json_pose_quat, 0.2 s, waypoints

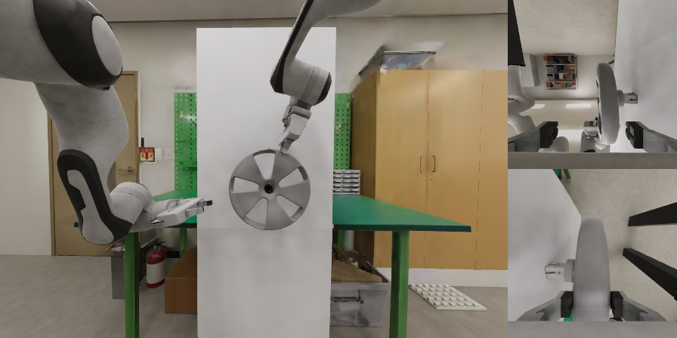R 671 -54 307, -3 33 -94, -100 -2 3, 41. L 622 217 116, 0 -98 19, 100 0 0, 78. Camera 119 45 254, 100 1 -2, 1 -100 1
{"right": {"position": [0.671, -0.054, 0.307], "rotation": [0.109, -0.702, 0.692, 0.130], "gripper": 0.041}, "left": {"position": [0.622, 0.217, 0.116], "rotation": [0.546, 0.450, 0.449, -0.545], "gripper": 0.078}}

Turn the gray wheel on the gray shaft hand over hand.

{"right": {"position": [0.686, -0.054, 0.306], "rotation": [0.118, -0.696, 0.697, 0.125], "gripper": 0.000}, "left": {"position": [0.623, 0.216, 0.115], "rotation": [0.544, 0.451, 0.448, -0.548]}}
